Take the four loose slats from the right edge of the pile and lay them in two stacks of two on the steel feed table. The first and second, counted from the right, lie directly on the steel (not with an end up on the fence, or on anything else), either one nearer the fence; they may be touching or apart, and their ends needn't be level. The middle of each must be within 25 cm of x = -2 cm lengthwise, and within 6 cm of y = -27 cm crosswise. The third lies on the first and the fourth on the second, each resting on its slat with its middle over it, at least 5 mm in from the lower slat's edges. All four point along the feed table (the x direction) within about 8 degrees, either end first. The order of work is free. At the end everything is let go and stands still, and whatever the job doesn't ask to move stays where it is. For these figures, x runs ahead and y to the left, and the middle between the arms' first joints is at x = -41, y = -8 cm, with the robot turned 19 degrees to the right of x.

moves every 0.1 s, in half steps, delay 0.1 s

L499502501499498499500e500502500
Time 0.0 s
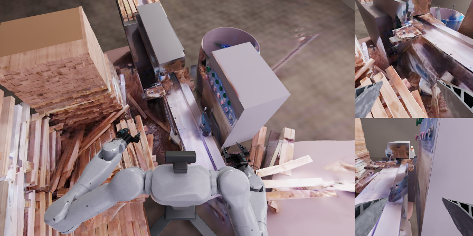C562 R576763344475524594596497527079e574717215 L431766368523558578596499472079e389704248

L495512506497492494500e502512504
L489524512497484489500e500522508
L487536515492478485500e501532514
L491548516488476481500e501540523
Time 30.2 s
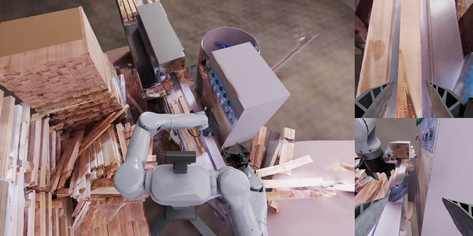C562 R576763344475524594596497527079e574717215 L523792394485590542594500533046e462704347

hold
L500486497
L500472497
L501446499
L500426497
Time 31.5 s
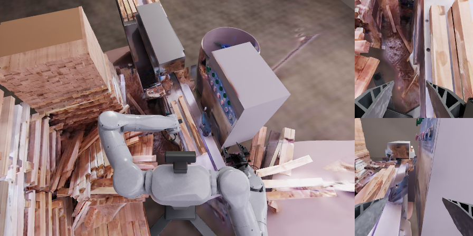C562 R576763344475524594596497527079e574717215 L481781381494590542594491533046e414692335

L362534458500496492500
L365540458498494493500e395518380
L371548458498496493500e412522377
L373554455498494493500
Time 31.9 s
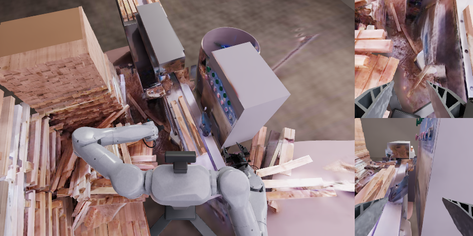C562 R576763344475524594596497527079e574717215 L455788374500590543593485533046e394693315

L373558455498494493500
L375560456498496493500
L371560458498494496500
L371560458498494496500
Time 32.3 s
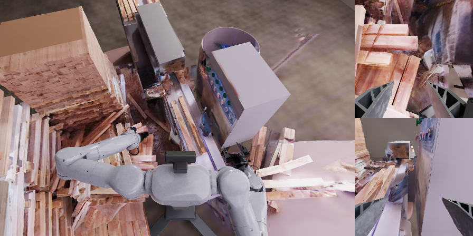C562 R576763344475524594596497527079e574717215 L431799366504590543592480534046e384695294

L372560457497496494500
L369560457498496496500
L382552460498494496500
L396548463497496497500
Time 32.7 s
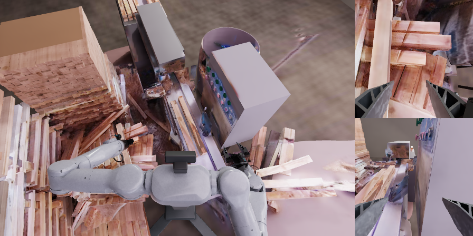C562 R576763344475524594596497527079e574717215 L407810359508590543590475535046e382694283

L427532477
L451522483
L480510490
L493506493
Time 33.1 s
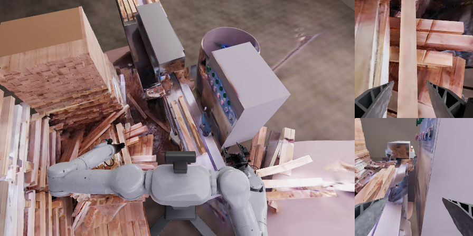C562 R576763344475524594596497527079e574717215 L397815355508590542590475536046e382694282

hold
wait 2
L498510509501498499500
L494518519
L497528516
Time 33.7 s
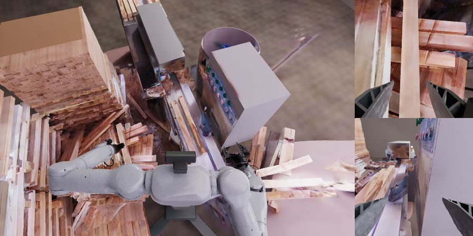C562 R576763344475524594596497527079e574717215 L396817357508590543589474537046e383695284

L502532510
L506532503
L508530500
L507528498
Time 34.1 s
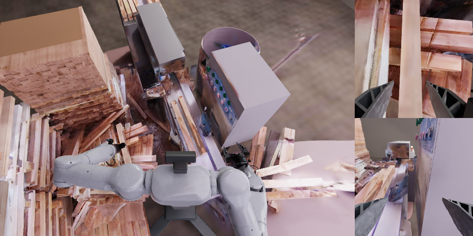C562 R576763344475524594596497527079e574717215 L397823359508590543589474537046e384697291

L508528497
L507528498
L510528498
L511524499
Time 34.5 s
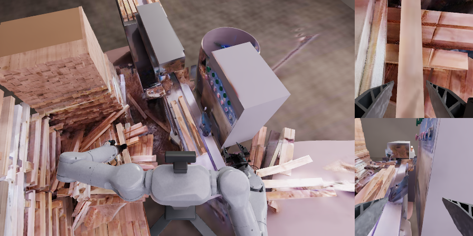C562 R576763344475524594596497527079e574717215 L398828359508590543589474537046e385700296

L511522499
L506514500
L501508499
L500504500499500501460
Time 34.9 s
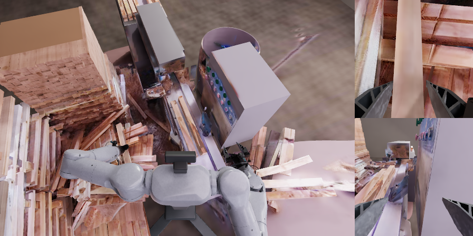C562 R576763344475524594596497527079e574717215 L400831359508590543589474537046e386702299

L501502499499500501460
L503500500500500500461
L503500500499500499461
L503500500499500499461
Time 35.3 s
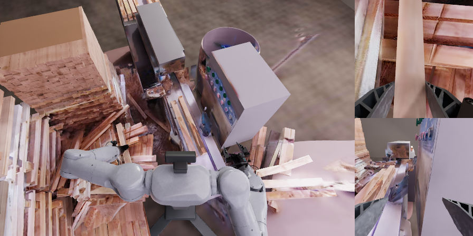C562 R576763344475524594596497527079e574717215 L400831359508590542589475537040e386702299

hold
L504488501
L507474504
L515442513
